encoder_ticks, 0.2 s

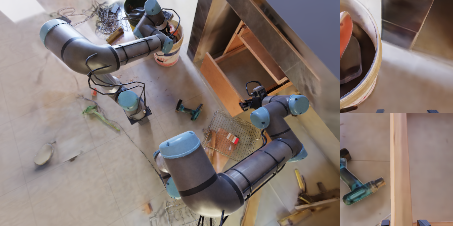R joints 85 -81 97 -108 -68 87, 569 -95 529, 6 37 -93, 100 -5 5, 31. L joints 109 -93 122 -140 -95 -179, 449 542 492, 37 3 -93, 27 -96 8, 44. Camera 44 -105 1309, 15 22 -96, 85 -52 1
3010,1126,3156,820,1276,3036,31,3287,988,3434,457,969,11,44

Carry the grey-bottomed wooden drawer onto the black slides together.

3008,1122,3163,821,1276,3035,30,3284,988,3432,457,971,9,44
